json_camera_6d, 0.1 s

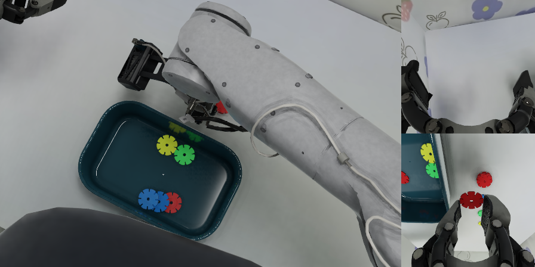R 11 -51 958, 0 18 98, 42 -89 17, 30. L -236 -228 851, 48 -55 69, 80 59 -9, 121. Camera 1037, 0 -18 -98
{"right": {"position": [0.011, -0.051, 0.958], "rotation": [-0.909, -0.410, 0.073, 0.416, -0.894, 0.166], "gripper": 0.030}, "left": {"position": [-0.236, -0.228, 0.851], "rotation": [0.362, -0.591, -0.721, 0.800, 0.593, -0.085], "gripper": 0.121}}

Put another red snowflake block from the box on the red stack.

{"right": {"position": [0.035, -0.061, 0.985], "rotation": [-0.795, -0.597, 0.109, 0.607, -0.780, 0.153], "gripper": 0.024}, "left": {"position": [-0.236, -0.228, 0.851], "rotation": [0.362, -0.591, -0.721, 0.800, 0.593, -0.085], "gripper": 0.121}}
